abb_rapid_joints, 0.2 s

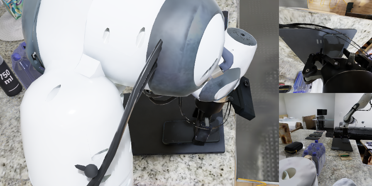R joints -49 16 24 -138 24 141 -132, 431 -131 34, 1 39 -92, -100 6 1, 87. Camera -144 -184 789, 69 21 -69, 6 -97 -24
MoveAbsJ [-48.9,15.7,23.6,-138.3,24.1,141.4,-131.9], vmax, fine, tool0;
g_MoveTo 87.3;

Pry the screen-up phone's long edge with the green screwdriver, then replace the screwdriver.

MoveAbsJ [-46.7,7.2,27.1,-140.4,23.1,137.0,-134.6], vmax, fine, tool0;
g_MoveTo 87.8;
